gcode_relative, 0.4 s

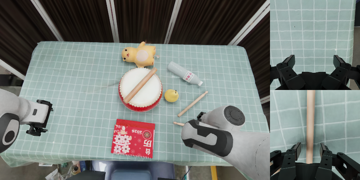R 375 -321 27, 0 0 -100, -99 15 0, 40. L 328 401 152, 0 0 -100, -100 0 0, 84. Camera 248 -5 844, 35 3 -93, 9 -100 0

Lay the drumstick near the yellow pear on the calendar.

T1 G91 G1 X0.0 Y0.0 Z0.0 A0.0 B0.0 C0.0 S40.0
T2 G91 G1 X-1.3 Y-0.6 Z-0.5 A-0.1 B0.2 C-0.1 S85.0
